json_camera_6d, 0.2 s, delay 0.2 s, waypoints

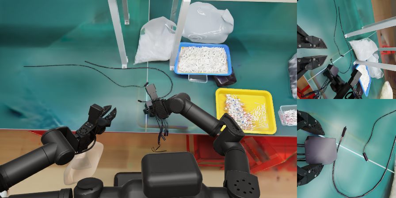R 30 47 1310, -16 3 99, 91 -39 16, 79. L -174 49 1081, 36 -44 82, 89 44 -15, 21. Camera 1277, 1 -34 -94
{"right": {"position": [0.030, 0.047, 1.310], "rotation": [-0.387, -0.921, -0.037, 0.908, -0.388, 0.158], "gripper": 0.079}, "left": {"position": [-0.174, 0.049, 1.081], "rotation": [0.298, -0.780, -0.550, 0.886, 0.440, -0.145], "gripper": 0.021}}

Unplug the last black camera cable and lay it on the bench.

{"right": {"position": [0.031, 0.047, 1.311], "rotation": [-0.383, -0.923, -0.034, 0.909, -0.383, 0.166], "gripper": 0.060}, "left": {"position": [-0.174, 0.052, 1.075], "rotation": [0.291, -0.782, -0.552, 0.891, 0.431, -0.142], "gripper": 0.021}}
